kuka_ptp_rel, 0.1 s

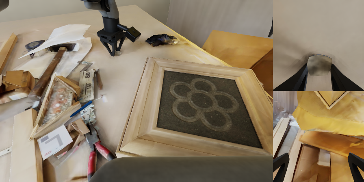R joints -121 61 -108 -67 27 -44 -87, 409 -355 139, 0 0 -100, 82 57 0, 90. L joints -96 29 -88 -63 15 -7 -76, 570 146 12, 1 1 -100, -87 49 0, 35. Torso joints 487. Base. Camera 65 60 303, 69 0 -72, -1 -100 0

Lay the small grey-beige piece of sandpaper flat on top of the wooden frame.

R: GRIP(89.5)
L: PTP_REL {A1 -0.67, A2 -0.04, A3 0.70, A4 0.56, A5 0.44, A6 -0.23, A7 -1.88}
L: GRIP(32.4)
